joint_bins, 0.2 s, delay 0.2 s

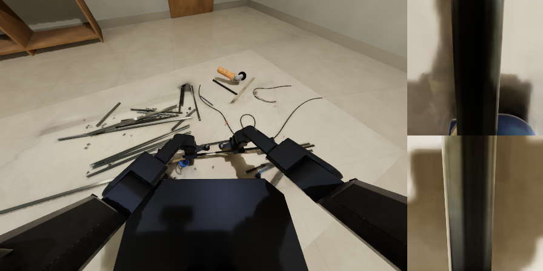R joints -28 18 44 -58 11 64 43, 497 -172 79, 1 -1 -100, 99 11 1, 15. L joints 21 -9 -36 62 -2 -54 -64, 468 92 80, 0 1 -100, -99 -11 0, 15. Torso joints 328. Base. Camera 220 26 751, 50 -1 -87, -1 -100 1

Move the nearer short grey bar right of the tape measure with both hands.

127 128 129 129 129 128 127 0 128 128 128 128 127 128 128 0 128 129 128 128
